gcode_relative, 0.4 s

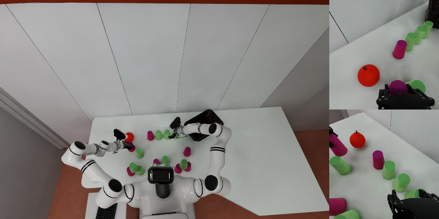R 456 -84 132, 31 39 -87, 76 -64 -1, 61. L 391 241 127, 38 -32 -87, -64 -77 0, 46. Camera -153 -14 1431, 54 -2 -84, -6 -100 -2

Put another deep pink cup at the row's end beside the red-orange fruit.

T1 G91 G1 X-39.0 Y-38.3 Z18.0 A-0.3 B0.3 C0.1 S62.0
T2 G91 G1 X35.7 Y-21.3 Z1.9 A0.0 B0.0 C0.0 S36.1
